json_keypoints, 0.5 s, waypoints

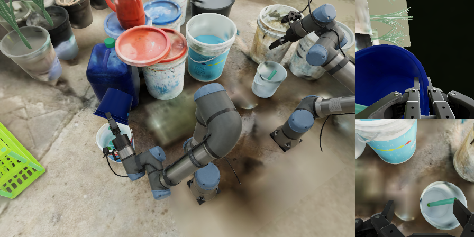R 369 -355 436, 48 2 -88, 2 -100 -1, 87. L 437 591 379, 92 0 40, -40 -7 92, 11. Camera -205 583 1249, 46 -26 -85, -50 -87 0
{"right": {"points": [311.4, -358.1, 541.1, 367.7, -302.0, 436.5, 369.7, -409.0, 435.0]}, "left": {"points": [327.0, 591.2, 331.1, 431.0, 590.4, 392.9, 443.2, 592.6, 364.7]}}

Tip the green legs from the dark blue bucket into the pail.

{"left": {"points": [316.5, 604.0, 308.1, 416.2, 616.6, 374.4, 426.1, 615.1, 356.9]}}
